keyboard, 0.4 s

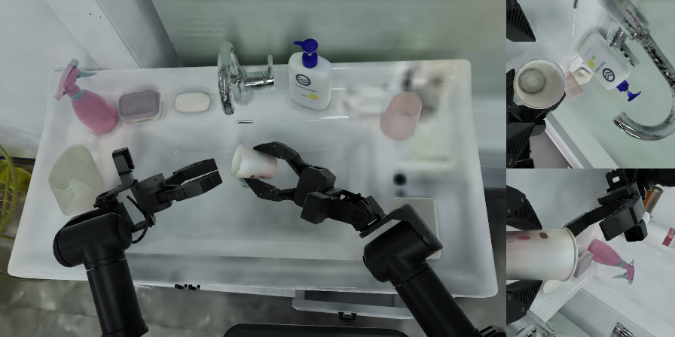R -111 828 326, -86 20 47, 33 -49 81, 64. L -178 805 310, 93 7 36, 28 -77 -58, 96. Camera 866, -13 93 35, 99 14 0

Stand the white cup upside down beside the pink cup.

R> d51 r13 s26 i23 q17 l29 x2
